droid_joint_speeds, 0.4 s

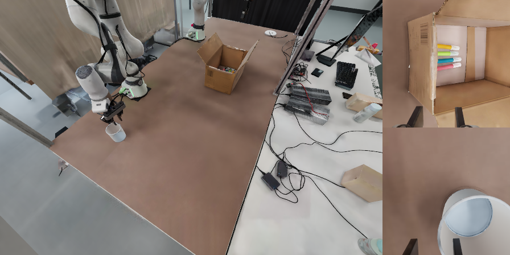R joints -40 -11 -26 -158 -9 147 -51, 169 -879 117, 0 0 -100, -12 -99 0, 38. L joints 11 -2 -31 -112 -33 118 -7, 525 222 385, 1 -53 -85, 2 -85 53, 34. Camera 846 -1152 849, -29 50 -82, 87 49 -1

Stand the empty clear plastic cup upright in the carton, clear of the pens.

[0.01, 0.10, 0.00, -0.01, 0.07, 0.09, -0.05, 0.57, 0.00, 0.00, 0.00, 0.00, 0.00, 0.00, 0.00, 0.61]
